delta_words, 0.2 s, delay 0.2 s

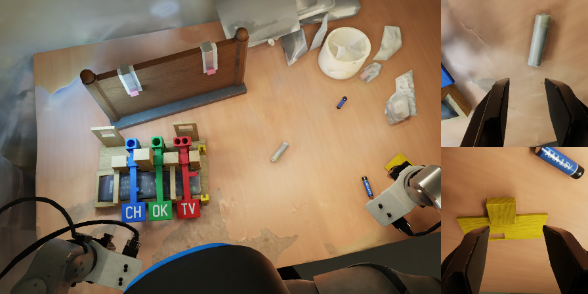R 362 643 157, 25 94 23, -63 -3 77, 44. L -207 637 16, 5 100 4, -31 5 -95, 30. Camera 687, 0 94 34, 100 0 0

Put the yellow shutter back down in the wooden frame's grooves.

R right 6 down 3 near 8 tipnear 1 cw 1 tipright 1 open 1 L right 3 down 4 near 8 tipnear 2 cw 5 tipleft 2 open 1
